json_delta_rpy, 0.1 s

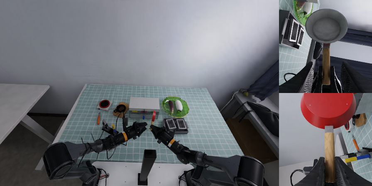R 227 -51 212, 70 70 -10, -18 3 -98, 13. L 235 -1 214, 54 -83 -14, 18 -4 98, 36. Camera -110 38 865, 70 0 -71, 2 -100 2

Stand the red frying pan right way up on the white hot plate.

{"right": {"grip": 0.00}, "left": {"position": {"x": 1.0, "y": -2.8, "z": -0.6}, "grip": 0.37}}
